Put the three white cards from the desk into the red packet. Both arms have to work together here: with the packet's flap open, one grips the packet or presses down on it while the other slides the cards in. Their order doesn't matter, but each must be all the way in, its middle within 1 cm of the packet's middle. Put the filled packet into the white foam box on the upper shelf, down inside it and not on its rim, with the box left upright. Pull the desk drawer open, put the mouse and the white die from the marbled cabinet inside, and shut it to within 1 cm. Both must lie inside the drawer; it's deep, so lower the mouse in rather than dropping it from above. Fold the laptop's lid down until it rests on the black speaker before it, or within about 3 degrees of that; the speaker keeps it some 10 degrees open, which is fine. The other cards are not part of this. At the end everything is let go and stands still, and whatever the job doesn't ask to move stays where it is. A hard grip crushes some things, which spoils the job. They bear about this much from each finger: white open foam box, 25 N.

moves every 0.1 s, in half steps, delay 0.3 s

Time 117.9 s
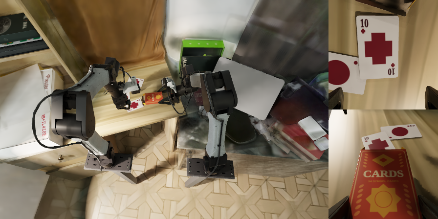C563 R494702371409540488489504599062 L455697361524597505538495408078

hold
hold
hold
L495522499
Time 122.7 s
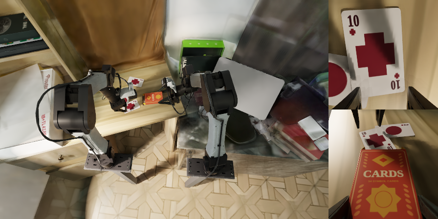C563 R494702371409540488489504599062 L450708359527596499538488408043

L505488511
L504488510
L502488511506500499506
L502488511
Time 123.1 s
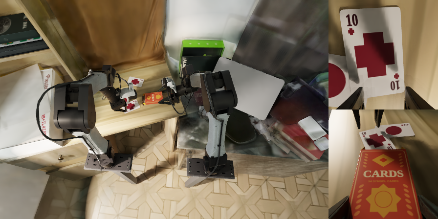C563 R494702371409540488489504599062 L450708358527596498538488408038

L502488511
L502488511504500500506
L502488511
L501490509
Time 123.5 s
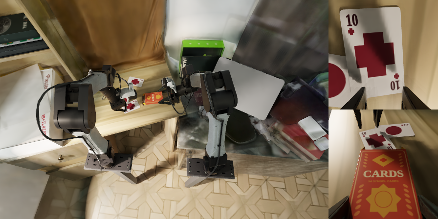C563 R494702371409540488489504599062 L450708358527596498538488408035

L500494504
L501496502
hold
hold
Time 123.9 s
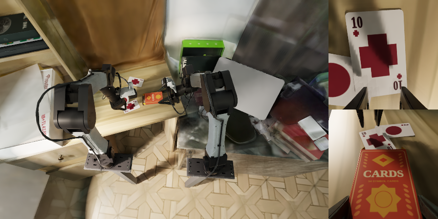C563 R494702371409540488489504599062 L450707359527596500538489408031

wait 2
L501474502505496501540
L502448503511492503540
L502428508515488505526
L502424511515488505508
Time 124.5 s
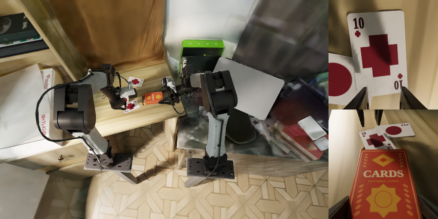C563 R494702371409540488489504599062 L450706360527596501538490408051

L499456505508490505500
L497486502503494505500
L498506497496496505500
L497508495496498505500
